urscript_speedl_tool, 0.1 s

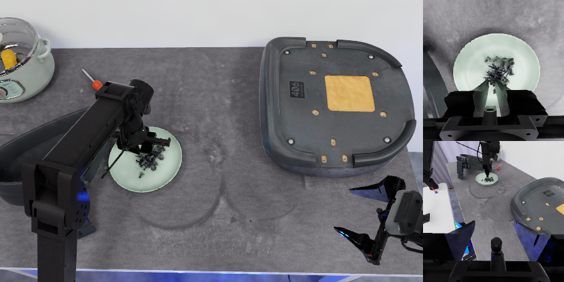R 261 667 213, -70 57 43, 52 -1 86, 87. L -206 809 424, -2 100 0, 98 1 -18, 13. Camera 850, -2 87 49, 100 2 0

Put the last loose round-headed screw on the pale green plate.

speedl(in_tool([0.000, 0.000, 0.000, 0.00, 0.00, 0.00]), a=5) # right
rq_move(0) # right
speedl(in_tool([-0.003, 0.010, 0.000, 0.00, 0.00, 0.00]), a=5) # left
rq_move(255) # left
